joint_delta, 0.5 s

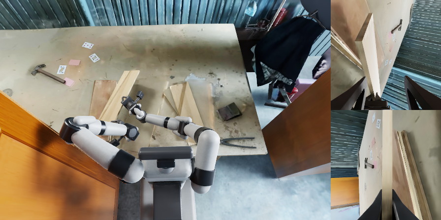R joints -30 -13 -71 -63 113 -28 14, 510 265 149, 75 56 -36, -15 -38 -91, 10. L joints -99 53 -126 -128 -74 -25 -94, 293 291 216, 57 72 -40, 14 39 91, 49. Camera -184 -4 1292, 46 0 -89, -3 -100 -2

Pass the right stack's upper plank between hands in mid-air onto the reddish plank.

R482501482505531490487490 L613472530576452521503501
